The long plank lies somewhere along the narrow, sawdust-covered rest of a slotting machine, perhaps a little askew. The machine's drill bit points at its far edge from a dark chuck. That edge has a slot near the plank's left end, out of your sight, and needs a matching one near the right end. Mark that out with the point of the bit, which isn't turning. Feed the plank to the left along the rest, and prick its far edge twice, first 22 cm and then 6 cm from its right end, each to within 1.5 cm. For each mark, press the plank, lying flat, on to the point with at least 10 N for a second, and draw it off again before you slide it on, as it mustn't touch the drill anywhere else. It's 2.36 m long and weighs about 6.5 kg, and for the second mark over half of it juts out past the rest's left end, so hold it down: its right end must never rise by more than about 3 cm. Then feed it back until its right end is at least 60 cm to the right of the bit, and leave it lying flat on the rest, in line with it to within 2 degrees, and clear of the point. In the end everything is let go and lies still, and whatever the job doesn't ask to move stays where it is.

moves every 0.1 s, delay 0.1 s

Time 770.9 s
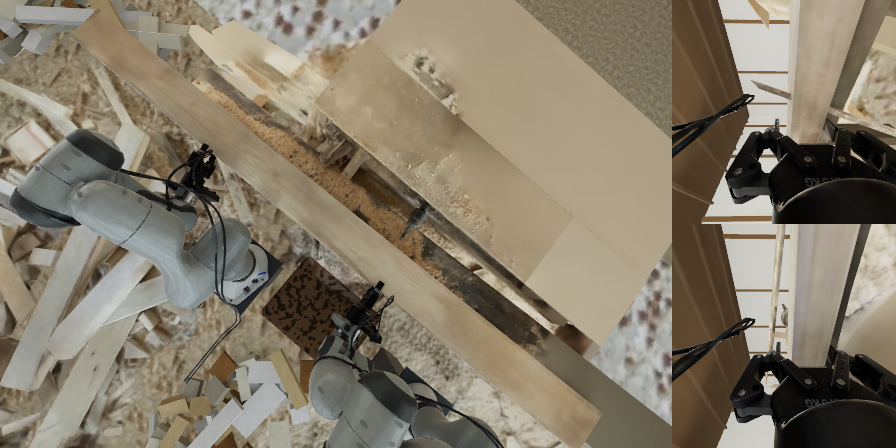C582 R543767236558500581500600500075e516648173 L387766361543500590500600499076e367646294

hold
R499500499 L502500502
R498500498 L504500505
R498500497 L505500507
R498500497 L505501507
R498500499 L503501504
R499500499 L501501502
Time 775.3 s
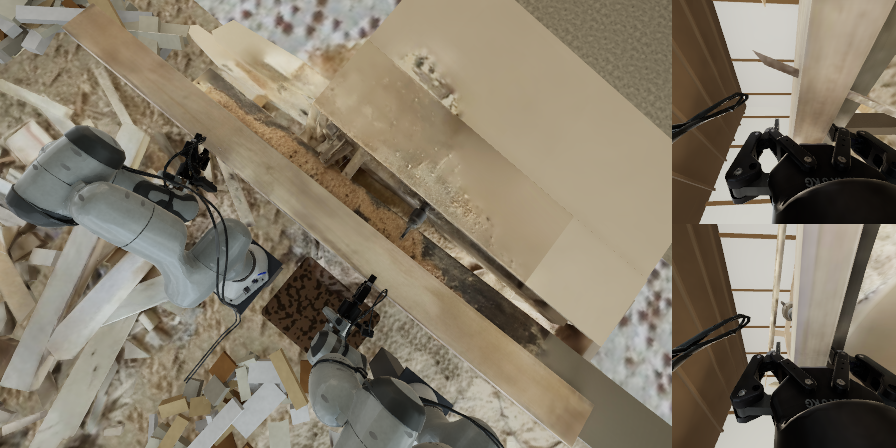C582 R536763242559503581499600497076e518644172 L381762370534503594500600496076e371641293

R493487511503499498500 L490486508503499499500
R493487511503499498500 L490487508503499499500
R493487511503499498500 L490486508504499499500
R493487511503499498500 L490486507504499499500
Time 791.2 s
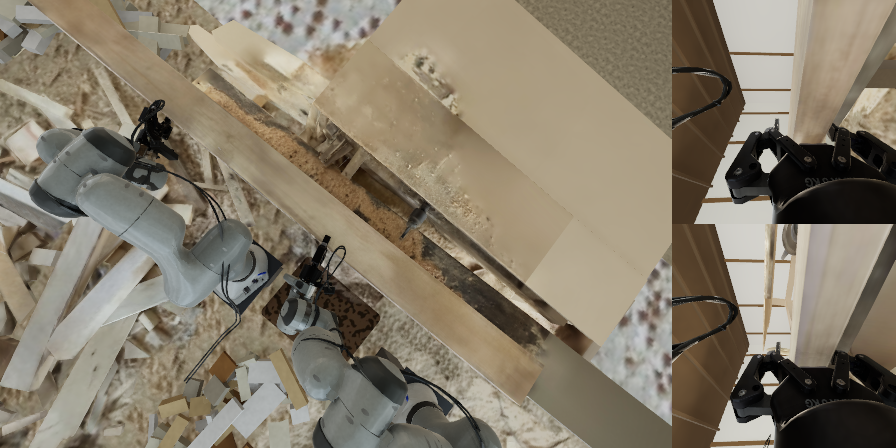C582 R497765276542503591500600497076e514657178 L341764402533505594500600495076e366657301

R500500500500500500500 L500500500500500500500
R500500500 L500500500
hold
R503496496 L500495499
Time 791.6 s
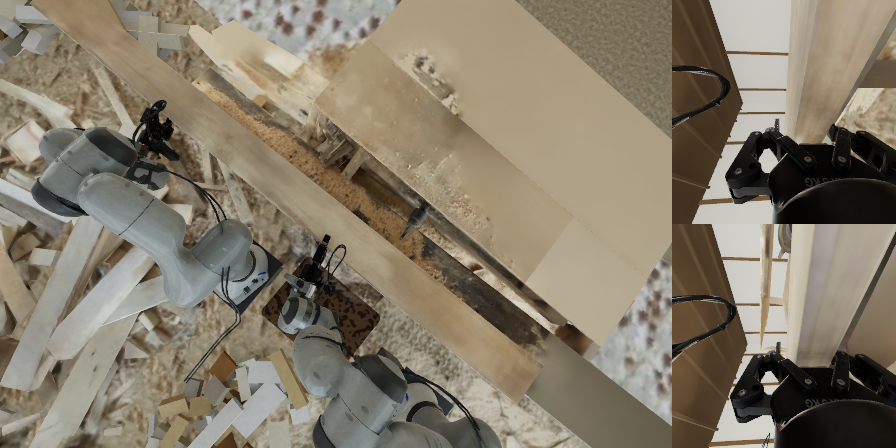C582 R497766276542503591499600496075e513658178 L341765402533506594500600494076e365658301

R503498496 L500498499503500500500
R502500496501501499500 L500500499504500499500
R501502498502502499500 L500502500504500499500
R500504499502502499500 L499504501
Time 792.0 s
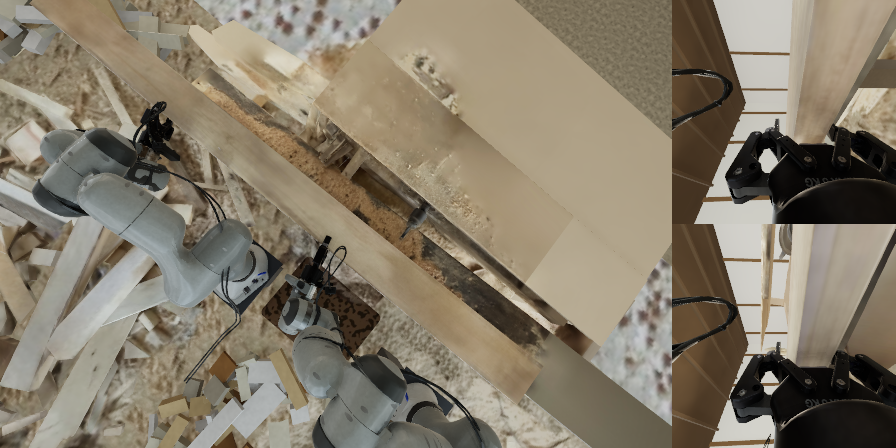C582 R498766275544502590500600498075e513659178 L342766402533502594500600498076e365660301

R499505500502501499500 L499504501502500500500
R500504501502501499500 L499504500503500500500
R500502500 L499504500
hold
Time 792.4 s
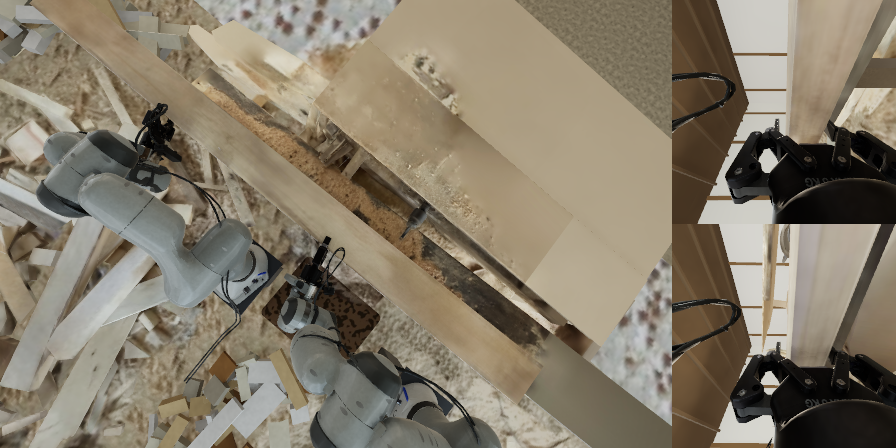C582 R498768275545499589501600500075e512662178 L341768402533499594500600500076e364662301

hold
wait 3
R499499498 L500499499
R497498496499501501500 L500497499
R495497494 L500496499499500499500
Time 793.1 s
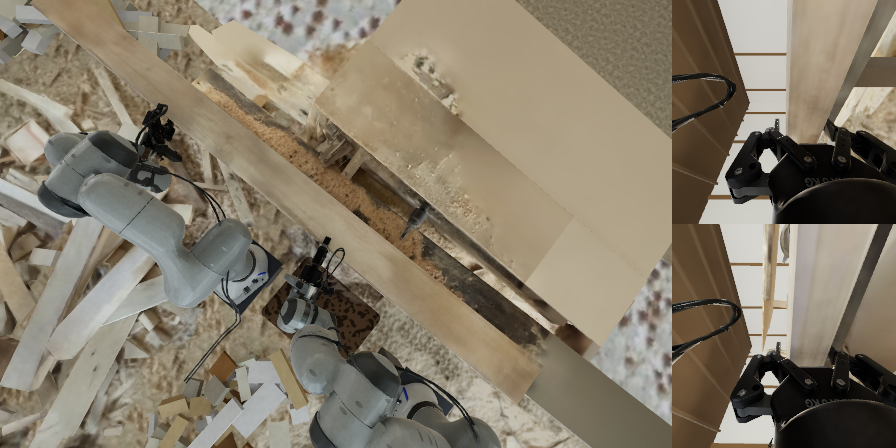C582 R497767275545499589501600500075e511662178 L341767402533499594500600501076e363663301

R495497495 L500497500
R499499498
hold
hold
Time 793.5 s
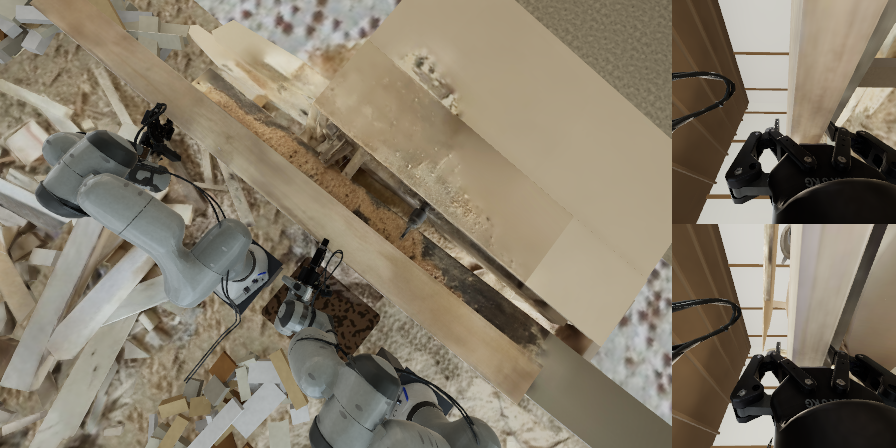C582 R496767273546500589501600500075e511661177 L341766402533500594501600500076e364661301

hold
R501496501 L501496501
R502492502 L502492502
R501489502 L502489501
R501487501 L501489500
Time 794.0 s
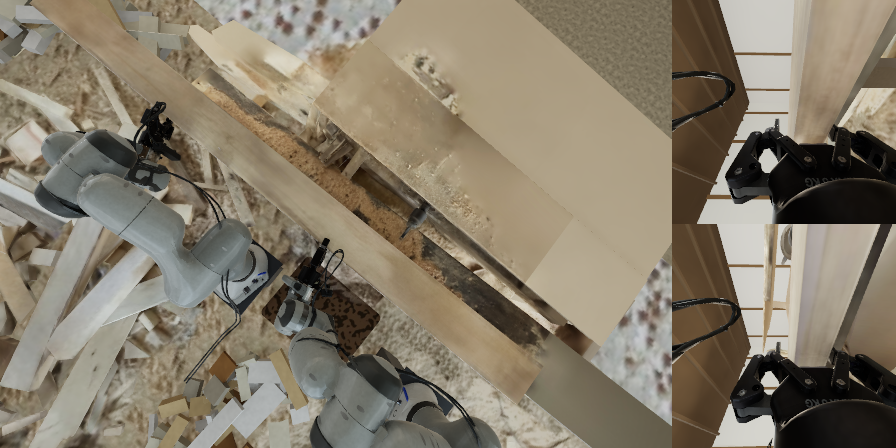C582 R496766274546502589500600498075e512660177 L341765403533501594501600499076e364660301

R501484501 L501486499
R500480500 L501482499
R500478500 L501481499
R500479501503500499500 L500481499
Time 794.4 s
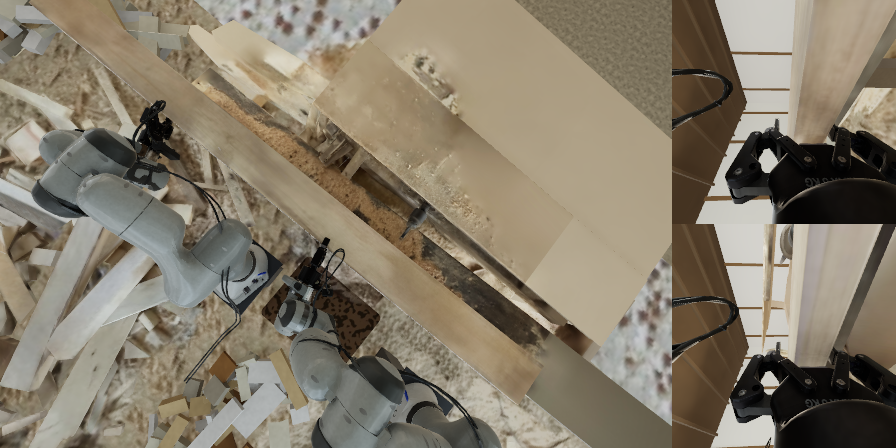C582 R497764274545503589499600497076e513658177 L342763403533502594500600498076e365658301

R500483501 L500486500
R499485501503500499500 L500487500
R498485502503500498500 L499488501
R498485502503500498500 L498488501
R497485503503499499500 L497488502
R496485504503499499500 L496488503
R495485505503498499500 L495488504
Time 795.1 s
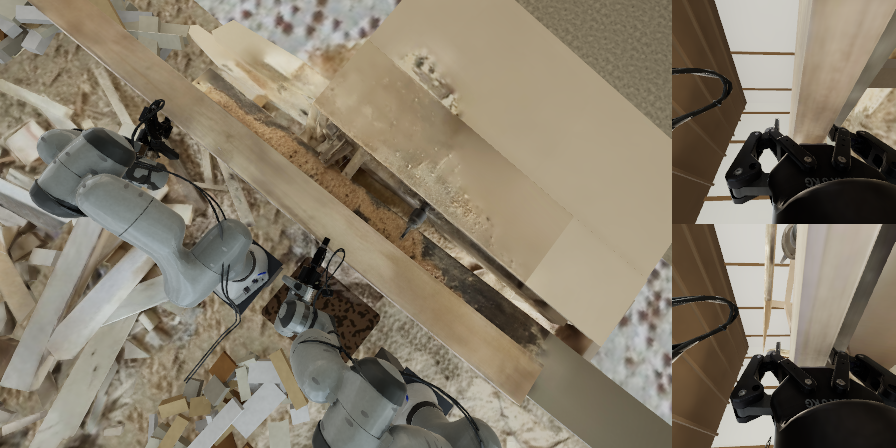C582 R497763274545503589499600497076e513657177 L342762403533502594501600497076e365657300

R494485506503498499500 L494487505
R493484508503497499500 L493487506
R491484509503497499500 L491486507
R491484509503497499500 L490486507
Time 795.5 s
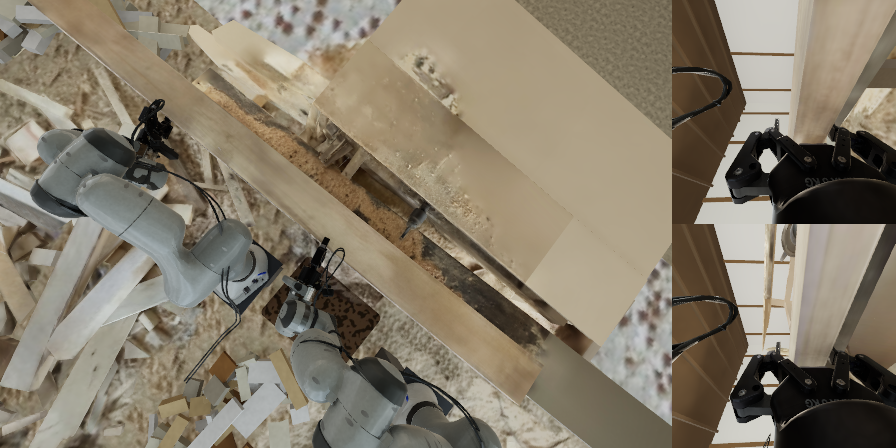C582 R496764274543503590500600497076e513657177 L341763403534503594501600497076e365658301

R491484509503497499500 L490486507
R492484509503497499500 L490487507
R492484510503497499500 L490487507
R492484510504498500500 L490486507
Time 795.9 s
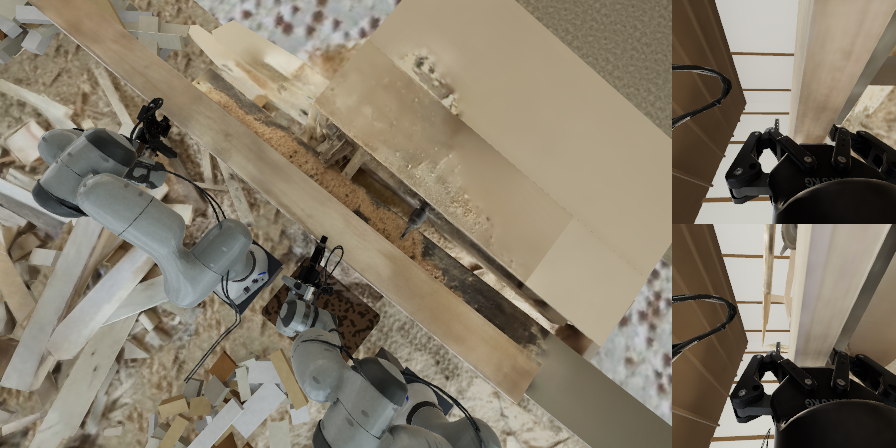C582 R494764276540503592500600496076e513657177 L340763404534502594501600497076e365659301

R492483510504498500500 L490486507
R492483510504498499500 L490486507
R492484510503497499500 L490487507
R492484510503497499500 L490487507
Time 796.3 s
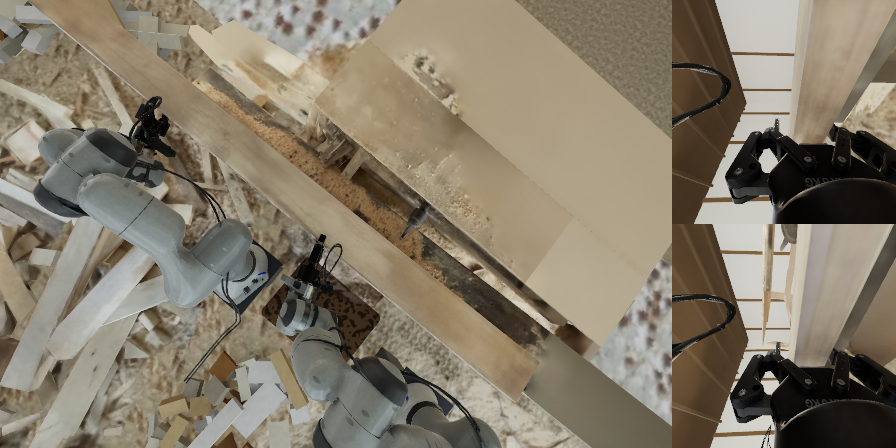C582 R493764277538503592500600497076e514657177 L338763406534502594501600497076e364660301

R492484510503497499500 L489487507
R492483510504498499500 L489486507
R493483510504498499500 L489486506
R493484510504498499500 L489487506
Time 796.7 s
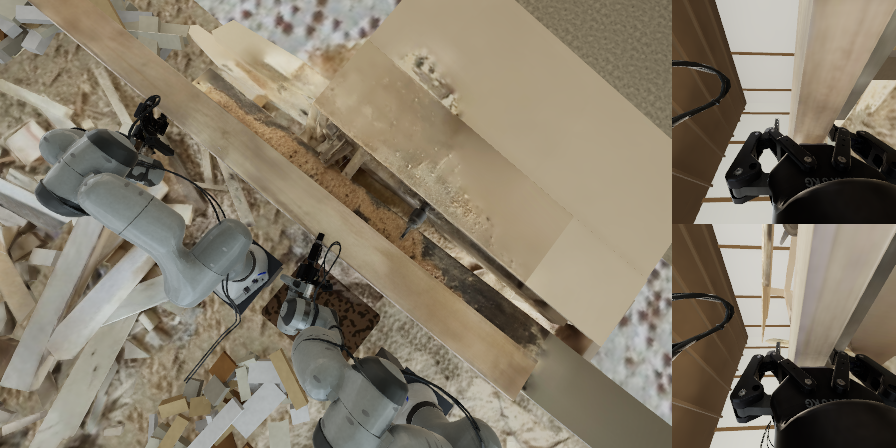C582 R491763278535503593500600497076e514657178 L337763407534502594501600497076e364661301

R493484510503497499500 L489487506
R493484510503498500500 L489487507
R493484510504498500500 L489487507
R493483510504498499500 L489486507
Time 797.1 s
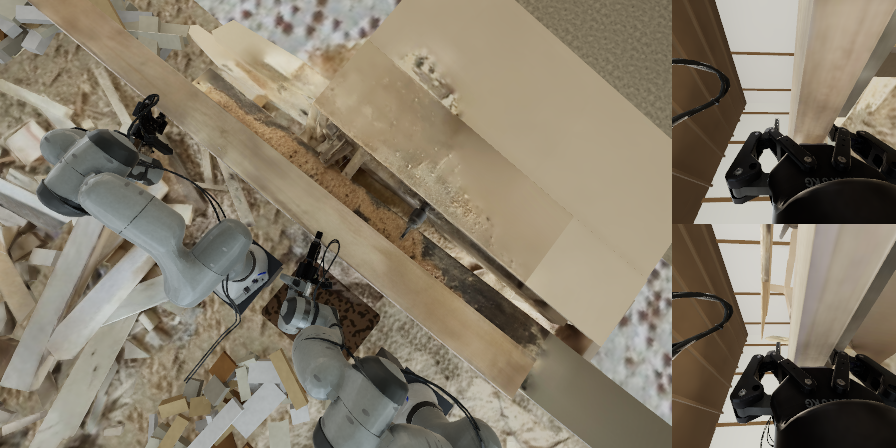C582 R490764280533504594499600496076e514657178 L335763408534502594501600497076e364662302

R493484510504498499500 L489487507
R493484510503498499500 L489487507
R493484510503498500500 L489487507
R493483510504498500500 L489487507
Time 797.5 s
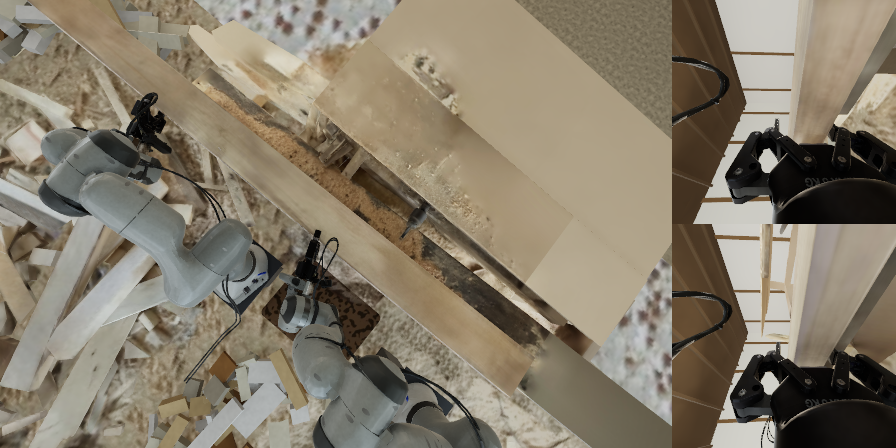C582 R488764281531504595500600496076e514658178 L334763409534502594501600497076e364663302

R493483510504498499500 L489486507
R492483510504498499500 L488486507
R492484510504498499500 L488487507
R493484510504498500500 L488487506
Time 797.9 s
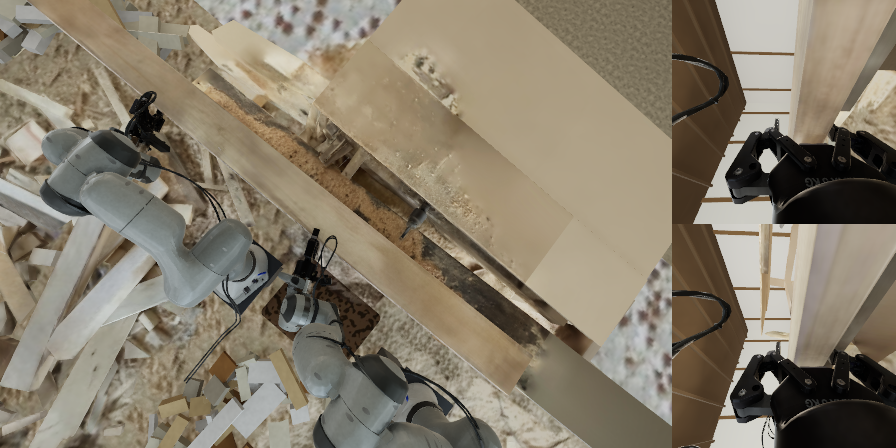C582 R487764283529503596500600497076e514658178 L332763411534502594501600497076e363664302

R493484509503498500500 L489487506
R493483509503498499500 L489486506
R492483510504498499500 L489486507
R492483510504498500500 L488486507
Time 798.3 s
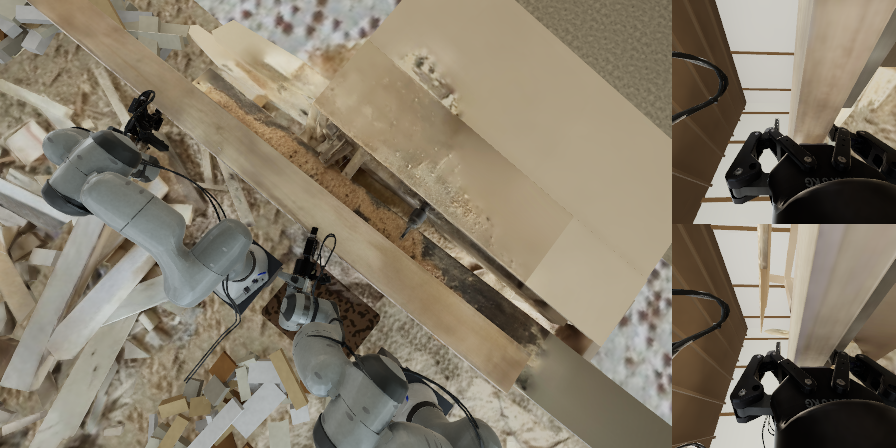C582 R485764284527503596500600496076e514658179 L331763412534502594501600497076e363665303

R492484510504498500500 L489487507
R493484509503498499500 L489487507
R493483509504498499500 L489487507
R492483509504498500500 L489487507
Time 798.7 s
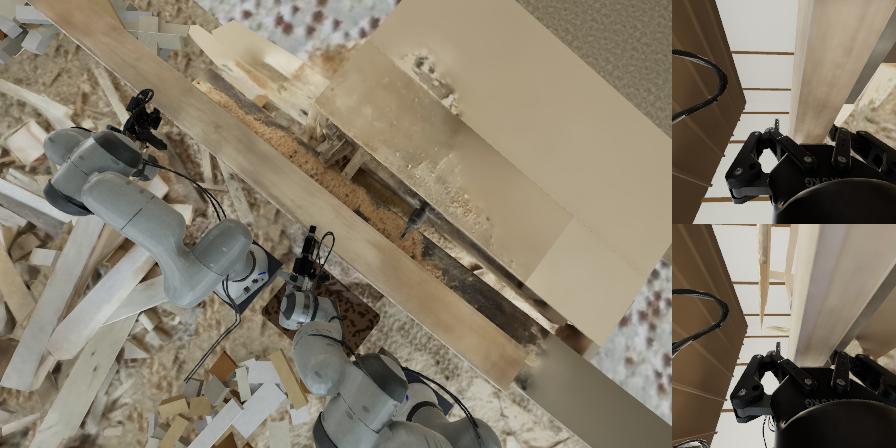C582 R484764285525503597500600496076e514659179 L329763413534502594501600497076e363667303

R492483510504498500500 L488487507
R492483510503498500500 L489487507
R493483509503498499500 L489487507
R493483509504498499500 L489486507
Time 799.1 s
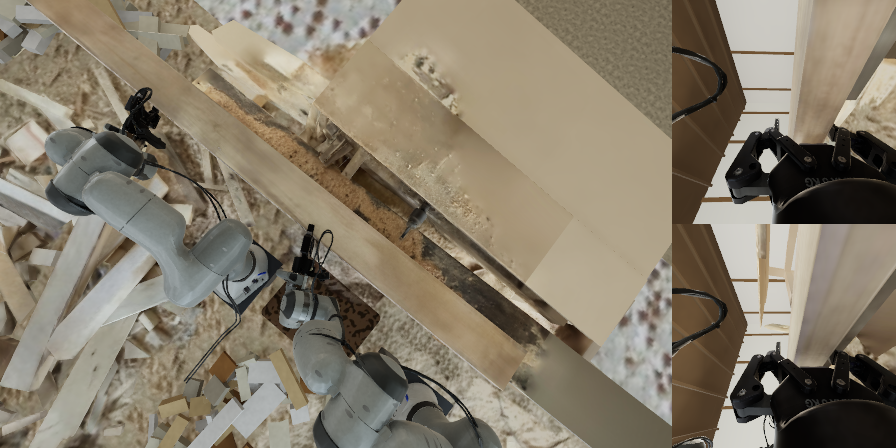C582 R482764286522504597500600496076e514659179 L328763414534502594501600497076e363668303

R493483509504498500500 L489486507
R492483510504498500500 L488487507
R492483510504499500500 L488487507
R493483509504499499500 L489487507
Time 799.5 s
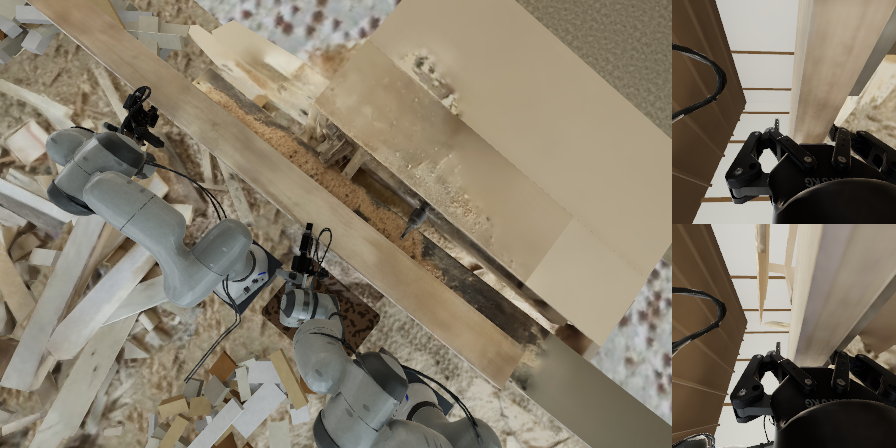C582 R480764288520503598500600497076e514660179 L326763415534502594501600497076e363669304

R493483509504500499500 L489487507
R496486506504500500500 L492489504
R498489504503500500500 L494492502
R499493503503500500500 L496496500
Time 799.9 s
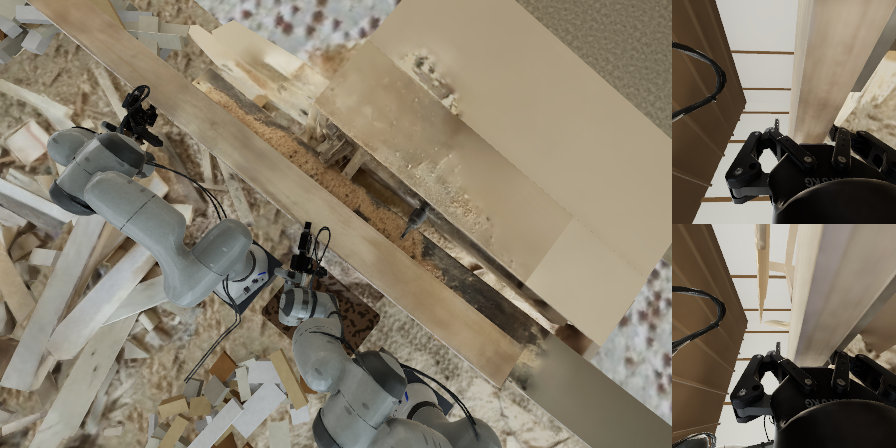C582 R480764288520503598500600497076e513661180 L325763416534502594501600497076e362671304

R500495502503500499500 L496498499
R500496501504500499500 L497498499
R499495501503500500500 L497497499
R499498501 L497500499
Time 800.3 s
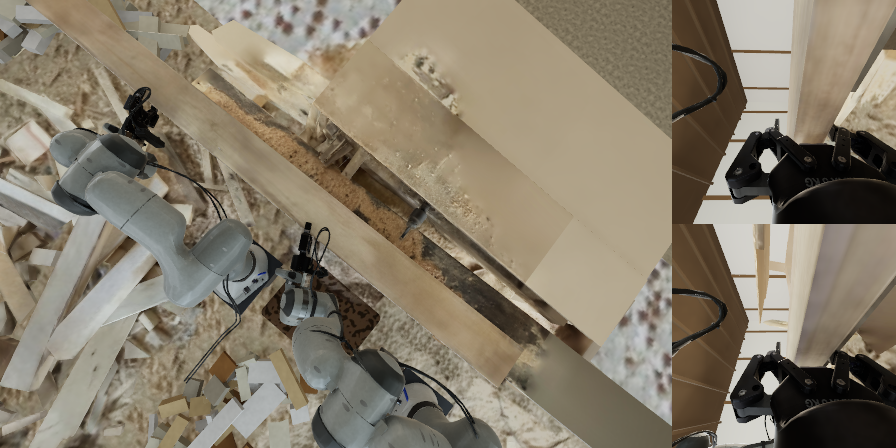C582 R480766288520502598500600498075e513662180 L325765416533501594501600499076e362672304

R499501501 L496503499
R499504501 L497506499
R499504501 L500504500
R499502501
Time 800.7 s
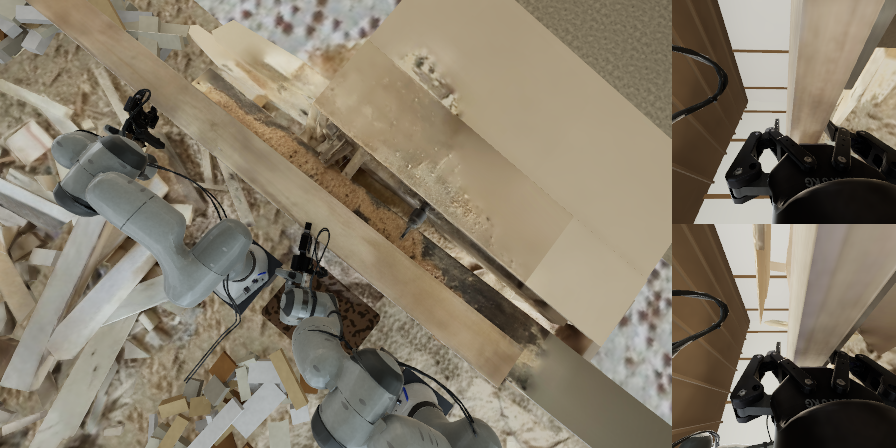C582 R480767288520501598500600499075e513663180 L324767415533500594501600499076e361674304

hold
hold
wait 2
R505504491500503499500 L501503495
R511507482500506499500 L503507490
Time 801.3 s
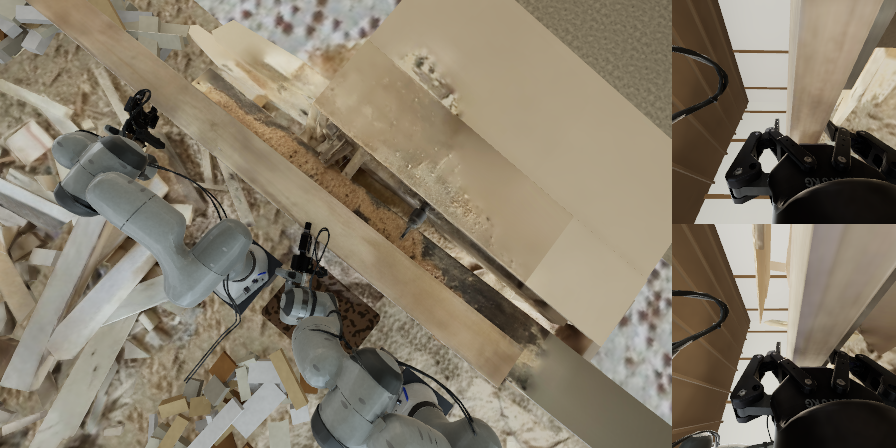C582 R480767288521501598500600499075e512664180 L324767415533500594501600500076e361674304

R520505475501510500500 L510506486
R525501475501512500500 L515501486
R528499479500512500500 L516498488
R527499478500513500500 L519498485
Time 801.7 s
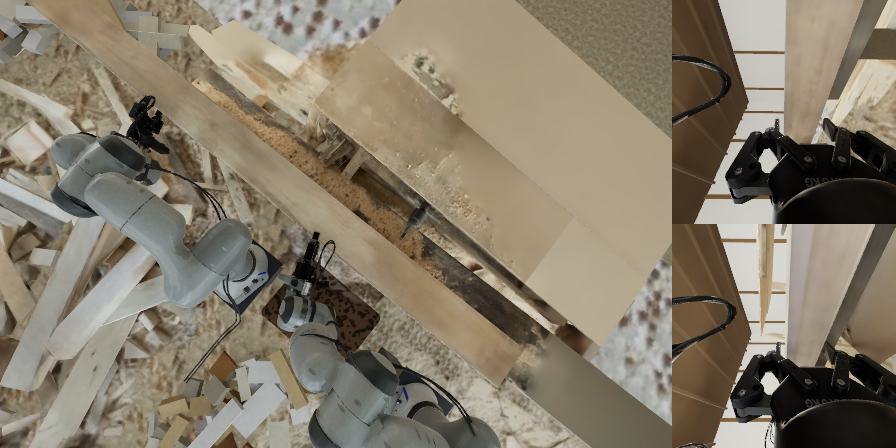C582 R490769278536500593501600500075e511664178 L329768410533500594501600499076e361671303

R528499477500514501500 L522499482
R524500478500512500500 L521499482
R524500479499510500500 L519498484
R527500478499510500500 L520499484
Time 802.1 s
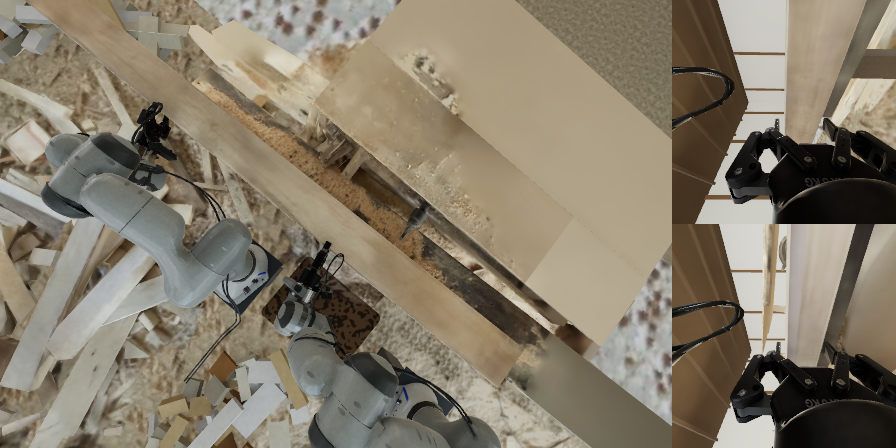C582 R500769269552500586501600500075e511662178 L337768403533500594501600499076e362665301

R526499477500509501500 L522499483
R526499477500505500500 L520498484
R527499477 L519498485
R529499476 L520499484
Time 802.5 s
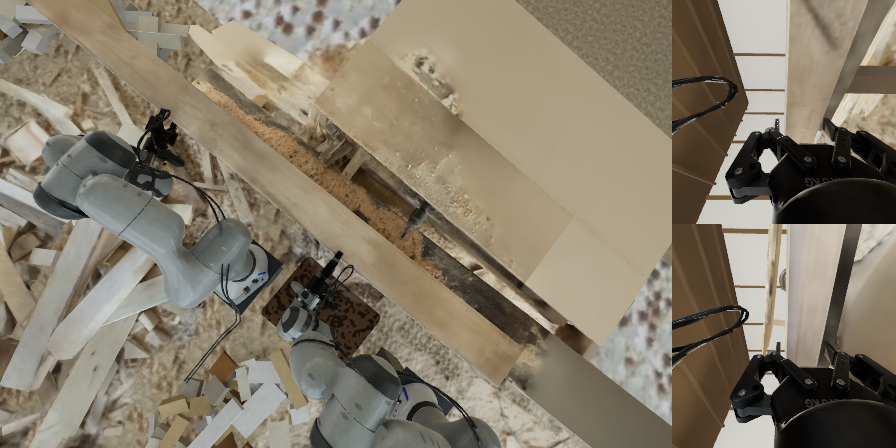C582 R512769260558500581501600499075e512659177 L346768396534500594501600499076e363660300

R518499484 L513499489
R517499484 L512499490
R520499483 L513499490
R524499480 L516499488
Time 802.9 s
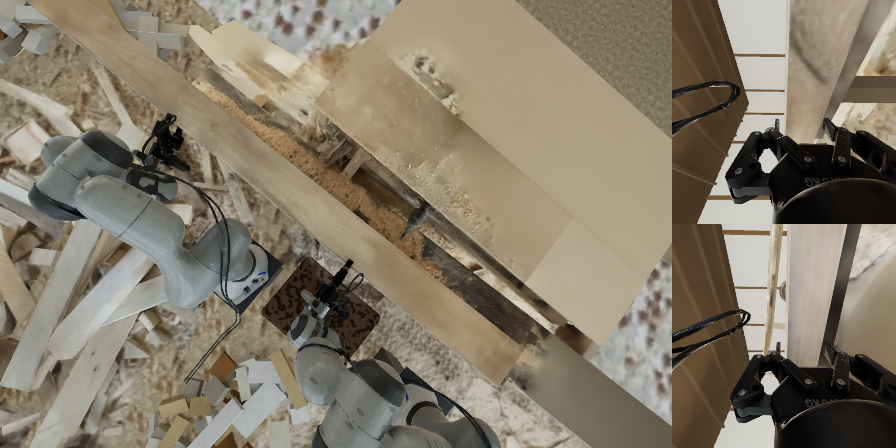C582 R520769252559500581501600499075e513655176 L352768391533500594501600499076e364657299

R518499484 L512498490
R509499492 L506499495
R508498494 L506498498
R509497494 L506497498
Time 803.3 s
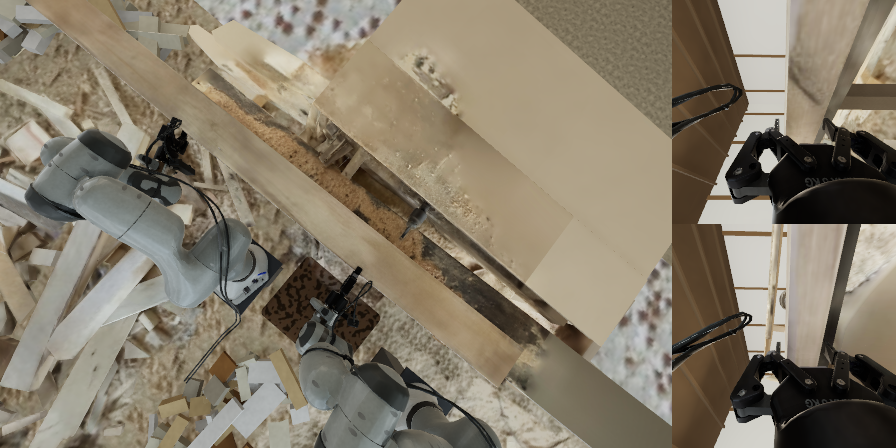C582 R525768248558500581501600499075e514653175 L356768389533500594501600500076e365655298

R511497493 L507496498
R508497495 L505497498
R506498496 L504498499
R506498497 L504498499
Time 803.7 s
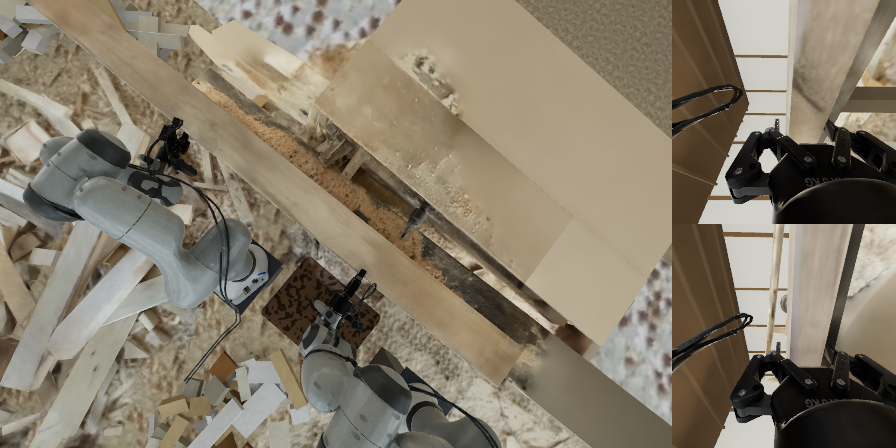C582 R529767246559500581501600499075e515651175 L358767388533500594501600500076e365654298

R507498496 L504498499
R507498496 L505497499
R504499498 L503499499
hold
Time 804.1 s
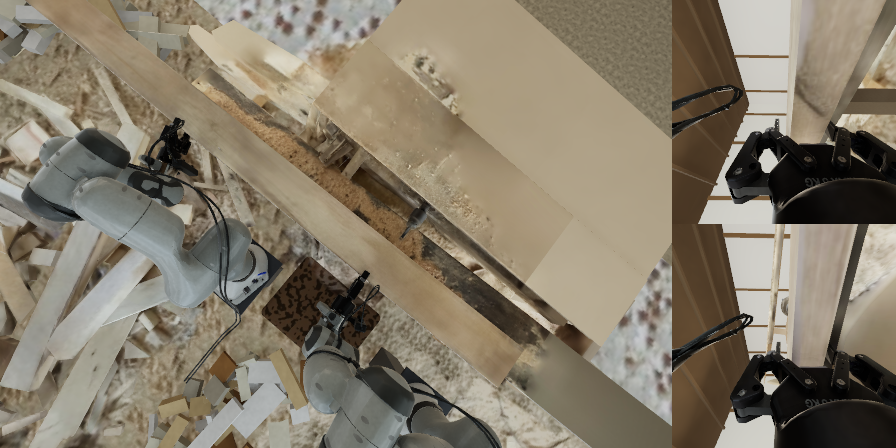C582 R531767245559500581501600499075e516650175 L359766387533500594501600500076e366653298

hold
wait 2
R501496501 L501496501
R502492502 L502492503
R502488501 L502489502
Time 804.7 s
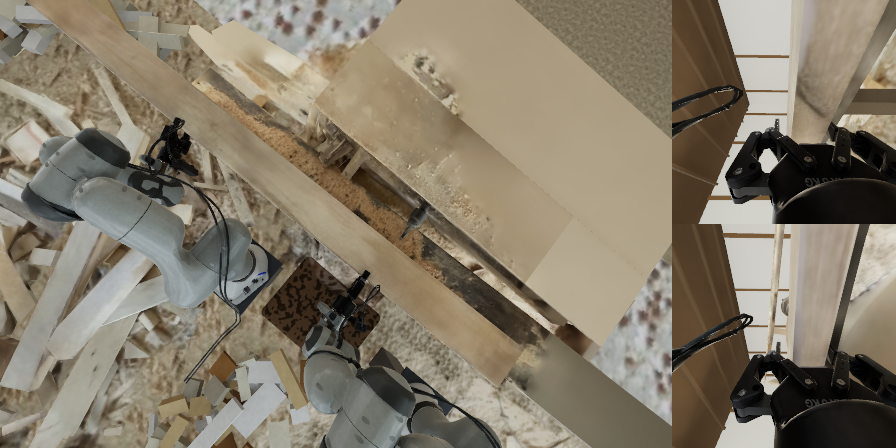C582 R531766245559500581500600499075e516649174 L359765388533500594501600500076e366652298

R501487500 L501489500
R501483500 L501485500
R501480499 L501482500
R501479499503500499500 L501481500
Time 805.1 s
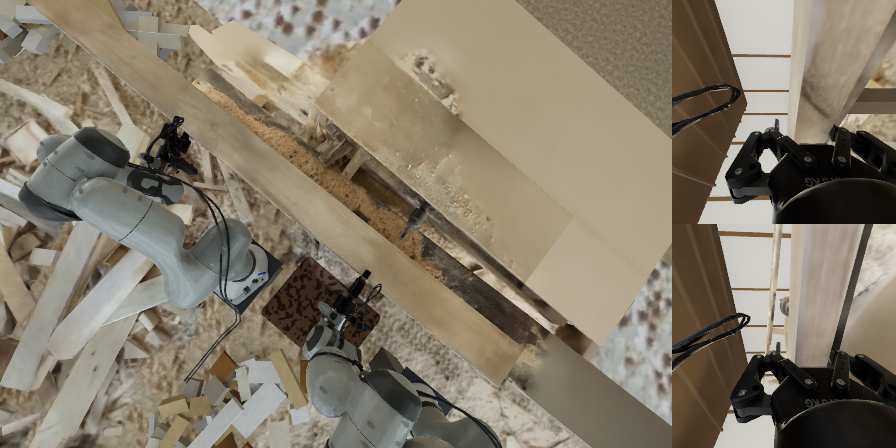C582 R532764245558503581499600497076e518646174 L359763388533502594500600498076e367650297

R501480500503500499500 L501482500
R500483500503500498500 L501485500
R500485501503500498500 L500487500
R499486501503500498500 L499488501
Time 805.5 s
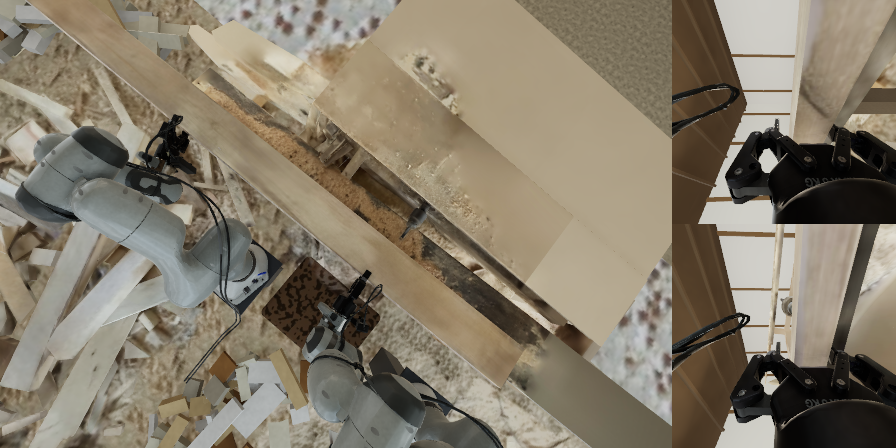C582 R532763245558503581498600497076e519645173 L360762388533502594500600497076e368648297

R499486502503500498500 L499488501
R498486503503500498500 L498488502
R497486503503500498500 L497488503
R496486504503500498500 L496488504
R495486505503500498500 L495488505
R493486507503500498500 L493488506
R492486508503500498500 L492488507
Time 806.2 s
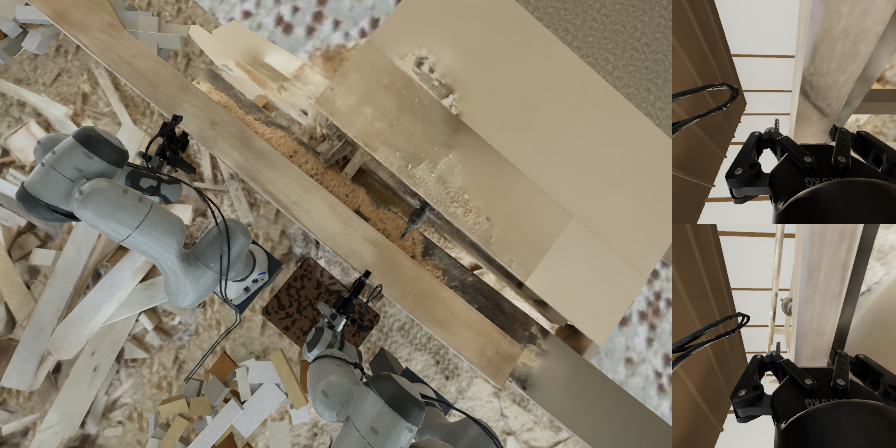C582 R531763246558503581499600497076e519645173 L359762388533503594501600497076e368648297

R492486508503500498500 L491488507
R492485508503500498500 L491488507
R493485508503500499500 L492488506
R492485508504500499500 L491487507
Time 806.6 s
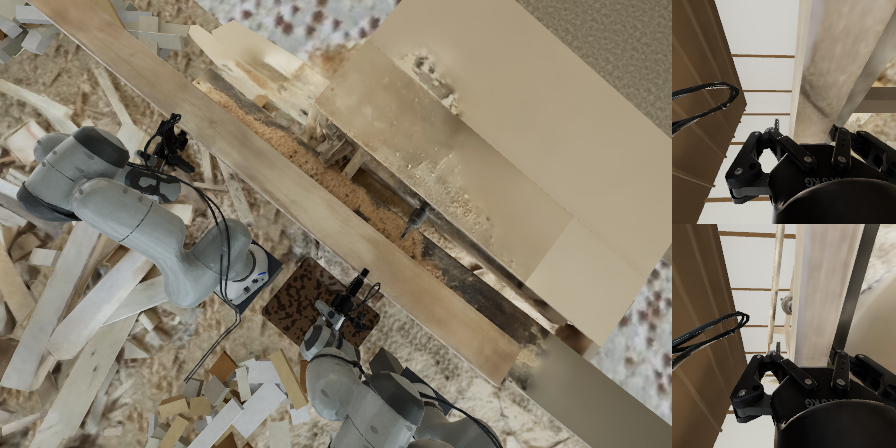C582 R530763247559504581499600497076e518646174 L358762390533502594501600497076e368649297

R493486508504499498500 L491488506
R492486508503499498500 L491488506
R492486508503499498500 L491488506
R492485509503500499500 L491487507
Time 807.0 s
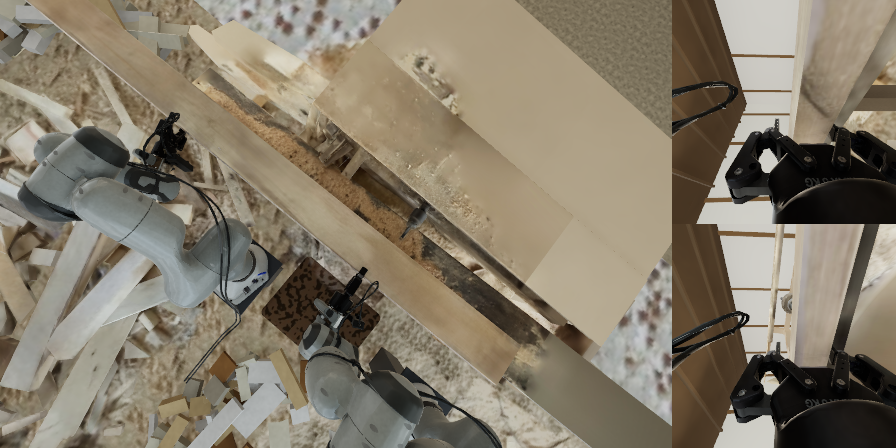C582 R528763248559503581499600497076e518646174 L356762391533502594501600497076e367650297

R492485509503500499500 L490487507
R492486509503500498500 L491488507
R493486508503499498500 L491488506
R493486508504499498500 L491488506
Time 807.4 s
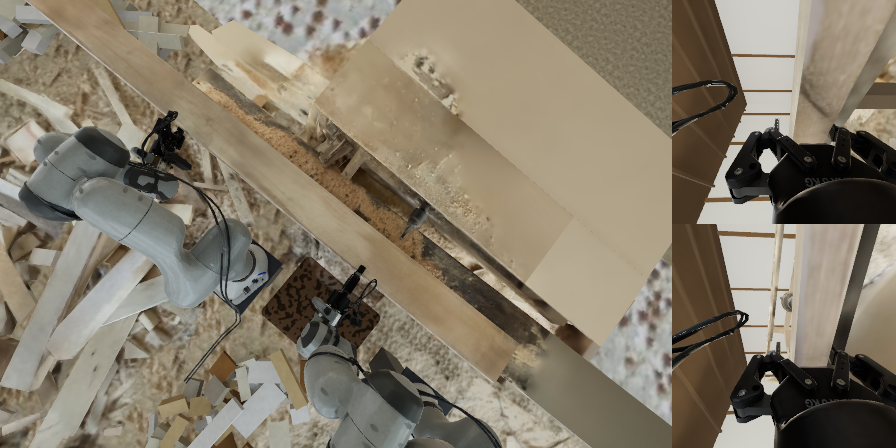C582 R527763250559503581499600496076e518646174 L355762392533502594501600497076e367650297

R492485508504499499500 L491487507
R492485509504500499500 L490487507
R492485509503500498500 L490487507
R492486509503500498500 L491488506
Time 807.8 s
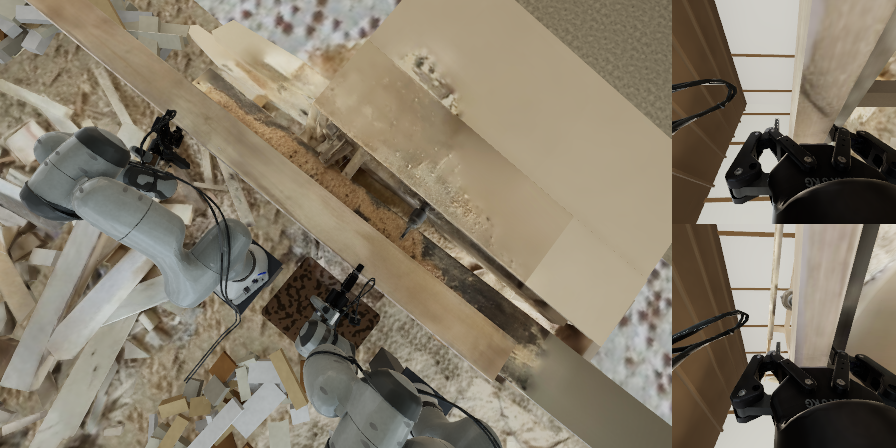C582 R525763251559503581499600497076e518647174 L353762393533502594501600497076e367651298

R493486508503499498500 L491488506
R493485508503499499500 L491488506
R492485509503499499500 L491487507
R492485509503500499500 L490487507
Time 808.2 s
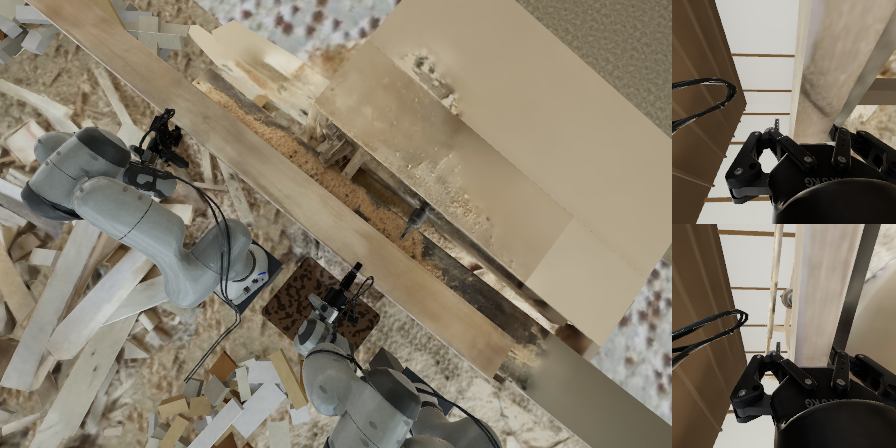C582 R524763252559504581499600497076e518648175 L352762394533502594501600497076e367652298

R492485509503500498500 L490487507
R493485508504500498500 L491488507
R493486508504499498500 L491488506
R493485508503499498500 L491488506
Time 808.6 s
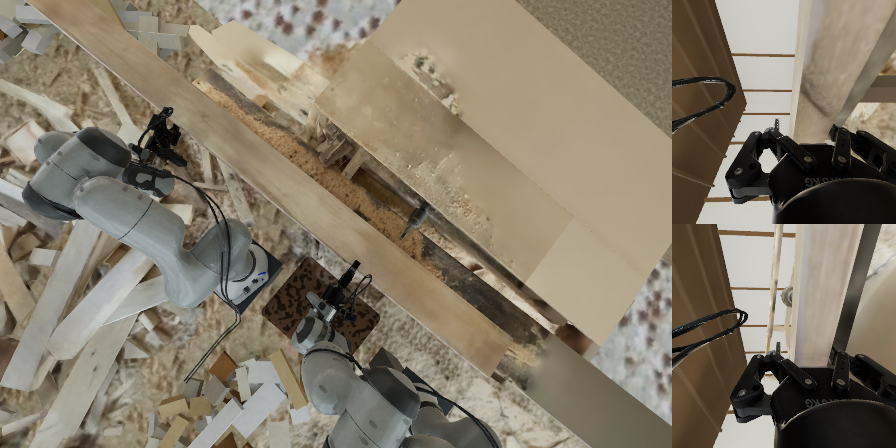C582 R522763254559503581499600497076e517648175 L350762396533502594501600497076e366653298

R492485508503499499500 L491487507
R492485508503500499500 L490487507
R492485508503500499500 L490487507
R492485508503500498500 L491488507
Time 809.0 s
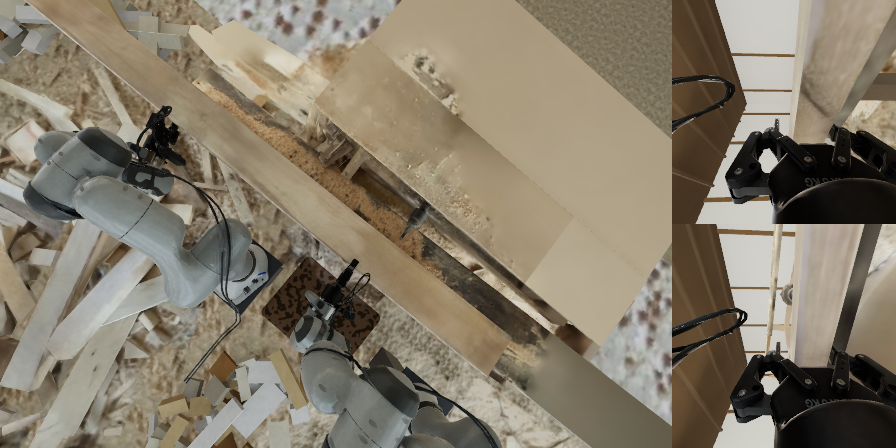C582 R521763255559504581499600497076e517649175 L348762397533502594501600497076e366653299

R492485508503500498500 L491488507
R492485508504500498500 L491488507
R492485508504499499500 L491488507
R492485508503499499500 L491488507
